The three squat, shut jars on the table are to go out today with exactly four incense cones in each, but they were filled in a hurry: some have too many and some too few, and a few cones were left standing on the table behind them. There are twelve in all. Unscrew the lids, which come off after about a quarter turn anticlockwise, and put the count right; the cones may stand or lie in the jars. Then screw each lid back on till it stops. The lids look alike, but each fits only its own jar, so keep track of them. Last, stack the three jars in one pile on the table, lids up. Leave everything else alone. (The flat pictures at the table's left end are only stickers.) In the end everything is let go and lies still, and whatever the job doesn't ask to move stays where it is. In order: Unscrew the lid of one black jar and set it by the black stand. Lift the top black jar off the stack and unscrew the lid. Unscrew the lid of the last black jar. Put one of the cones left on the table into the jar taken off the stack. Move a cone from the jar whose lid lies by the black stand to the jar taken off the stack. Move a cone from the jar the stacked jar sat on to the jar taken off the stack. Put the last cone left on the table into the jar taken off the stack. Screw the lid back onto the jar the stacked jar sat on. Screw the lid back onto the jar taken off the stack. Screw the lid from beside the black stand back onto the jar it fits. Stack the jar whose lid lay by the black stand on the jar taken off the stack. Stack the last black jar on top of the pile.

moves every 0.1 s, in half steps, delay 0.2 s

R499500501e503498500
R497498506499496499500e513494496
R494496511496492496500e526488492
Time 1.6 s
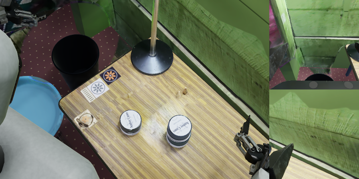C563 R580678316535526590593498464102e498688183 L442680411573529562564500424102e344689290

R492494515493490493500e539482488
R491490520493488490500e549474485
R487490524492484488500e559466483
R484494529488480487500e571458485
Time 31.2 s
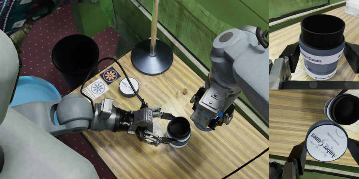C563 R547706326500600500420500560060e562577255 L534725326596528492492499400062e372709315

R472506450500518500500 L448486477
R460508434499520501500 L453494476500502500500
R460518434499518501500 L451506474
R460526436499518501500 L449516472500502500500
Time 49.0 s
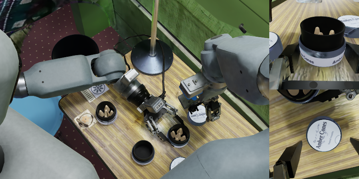C563 R550733343501600500456500590077e556587287 L535738323569527433430500429062e398704349

hold
R491492525499500501494
R484482553499500501494
R484478573503498500487
R491484552503500500487
R492492541501500499487e504518510
R490496539501500499487e507524510
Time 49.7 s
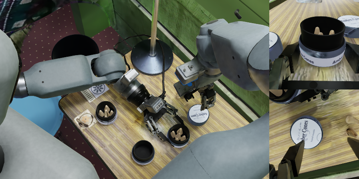C563 R546730352500600500456500590067e554588291 L535738323569527433430500429062e398704349

R487496542501500501487
R493496534500500500487
R496496528501500499487
R495498521501500499487e510518502
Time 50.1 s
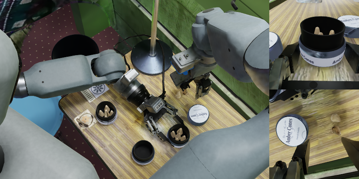C563 R544729359500600500456500590050e554591294 L535738323569527433430500429062e398704349

R497498517500500500487e514522498
R495500518501500501487
R497498520501500501487
R498498518500500500487
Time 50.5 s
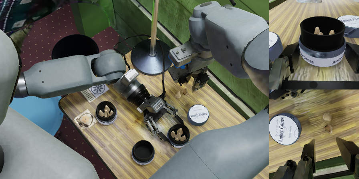C563 R543728362500600500456501590033e555594295 L535738323569527433430500429062e398704349

R498500513500500500489
R498500507501500499493e510514496
Re513512493
hold
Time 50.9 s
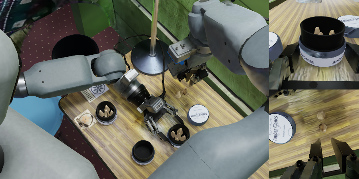C563 R543728365500600500456500590018e554595296 L535738323569527433430500429062e398704349

hold
hold
hold
R496508496
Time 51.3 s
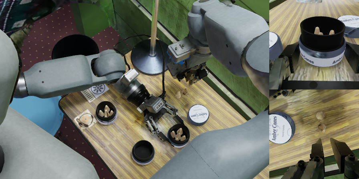C563 R543728365500600500456500590016e556596295 L535738323569527433430500429062e398704349

R489516488
R489522488
R496522493
R501520499e513526499
R501518501e514528498
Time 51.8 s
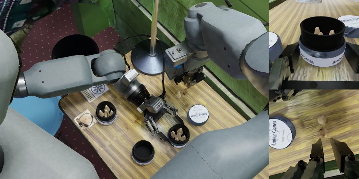C563 R541731364501600500456500590016e556597296 L535738323569527433430500429062e398704349

R499516501
R499514501
R501514504
R501508504
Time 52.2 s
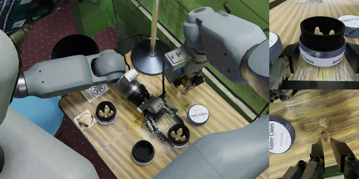C563 R541734363501600500456500590016e558601296 L535738323569527433430500429062e398704349

R501504501
Re509510495
Re507510496
hold
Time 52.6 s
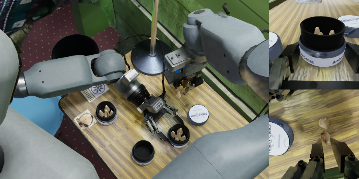C563 R541736363501600500456500590016e558602296 L535738323569527433430500429062e398704349

hold
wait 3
R501498501500500500494
R501498501500500500494
R500500500500500500491
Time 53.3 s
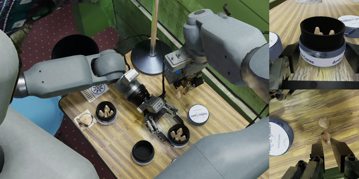C563 R541736364501600500456500590015e559603296 L535738323569527433430500429062e398704349

R500500500500500500493
R500500500500500500495
R500500500500500500495
R500500500500500500495
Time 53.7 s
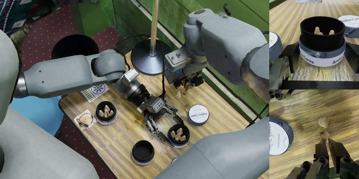C563 R541736364501600500456500590007e559602295 L535738323569527433430500429062e398704349

R500500500500500500495
R500464500500500500504
R500428500
R498408489
R494412473503500503500
R486426450503500506500
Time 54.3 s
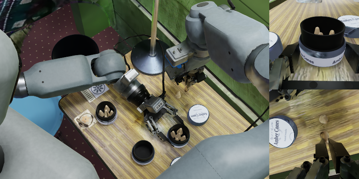C563 R542727363501600500456500590007e559598292 L535738323569527433430500429062e398704349

R481434439504498504500
R474454431
R470470430501498504500
R471480434
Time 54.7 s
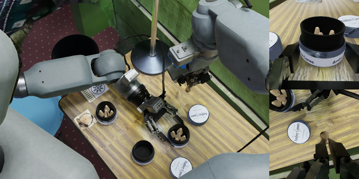C563 R540713354498600502456497590007e562589279 L535738323569527433430500429062e398704349

R469488438
R464494438503500503500
R462500437
R460506436
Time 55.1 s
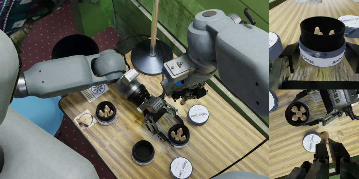C563 R534709341496600503456495590007e564585268 L535738323569527433430500429062e398704349

R455512438503498503500
R455514441
R452520443501500504500
R451524450
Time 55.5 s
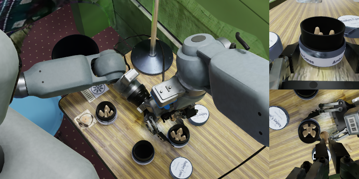C563 R526711330494600505456493590007e566584260 L535738323569527433430500429062e398704349

R453524453
R467516468500498503500
R471516478
R474518484
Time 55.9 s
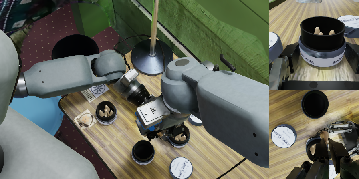C563 R517715320493600506456491589007e567586258 L535738323569527433430500429062e398704349

R472518482
R476514487501500501500
R480512491
R483510491
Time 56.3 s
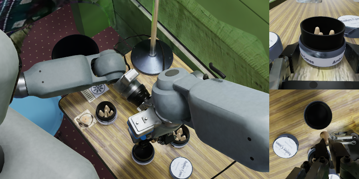C563 R512718318492599507457490590007e567587259 L535738323569527433430500429062e398704349

R488508493
R486508494500498503500
R486508494
R488508493
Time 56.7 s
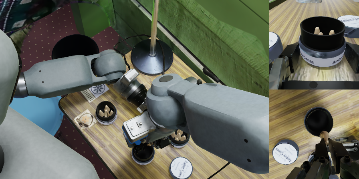C563 R510719317492599507457490590007e567588261 L535738323569527433430500429062e398704349

R493504496
R496502498
hold
hold
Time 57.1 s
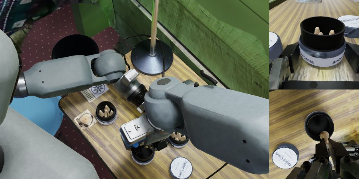C563 R509720316491599507456490589007e567589262 L535738323569527433430500429062e398704349

R487506498
R476512495
R476518492
R483522494
R492530497
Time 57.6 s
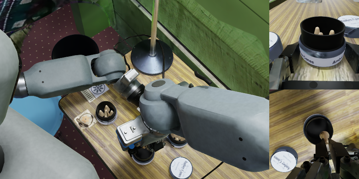C563 R506722315491599507456490589007e567589265 L535738323569527433430500429062e398704349

R496536498
R501534499
R501528499
R501522499
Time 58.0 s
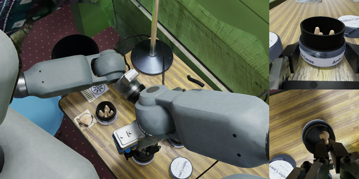C563 R504728315490599507456489589007e568593270 L535738323569527433430500429062e398704349

R500520500
R500518500
R503518500
R501516499
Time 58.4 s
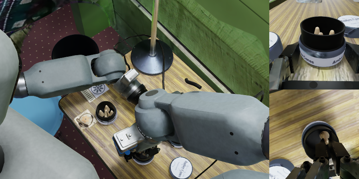C563 R504732315490599507456489589007e568595272 L535738323569527433430500429062e398704349

R503514500
R501508499
R503504500
hold
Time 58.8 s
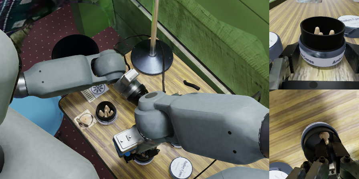C563 R504734315490599507456490589007e568597274 L535738323569527433430500429062e398704349

hold
R500502500500502500514
R500502500500502500509
R501500499500500500506
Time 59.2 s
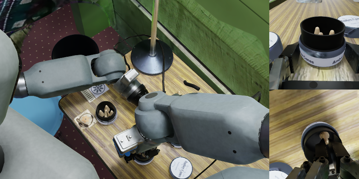C563 R504734315490599507456490589008e568597274 L535738323569527433430500429062e398704349

hold
hold
hold
R503466497
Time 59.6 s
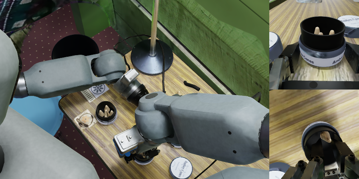C563 R504735315491599507456490589016e568597273 L535738323569527433430500429062e398704349

R507430496
R492434515500496497500
R479458536502492496500
R464480553499488496500
R461490561497488494500
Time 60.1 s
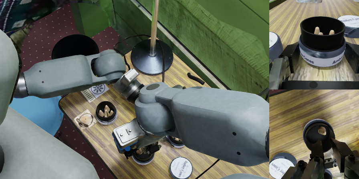C563 R504725316491599506455491589016e566591271 L535738323569527433430500429062e398704349

R455494567497488494500
R470496544500494497500
R472498546500494497500
R464502550497490494500
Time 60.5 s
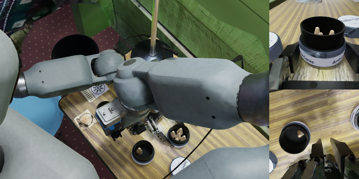C563 R496723328495600504447494585016e558590287 L535738323569527433430500429062e398704349

R457502559497488494500
R469502543497492497500
R475502537499494499500
R476502533499494499500e493532528
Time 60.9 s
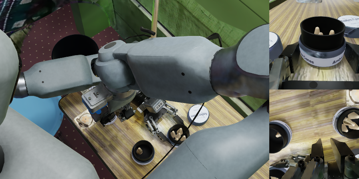C563 R490723336498600502442497582016e552591296 L535738323569527433430500429062e398704349

R478500532499494499500e499538525
R478502526
R482500522499496499500
R487500515
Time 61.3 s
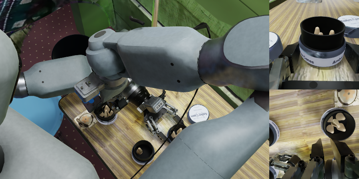C563 R486723342499600501439499579016e550595302 L535738323569527433430500429062e398704349

R490500515e507532510
R490500512499498499500e514540506
R487500512
R485500514
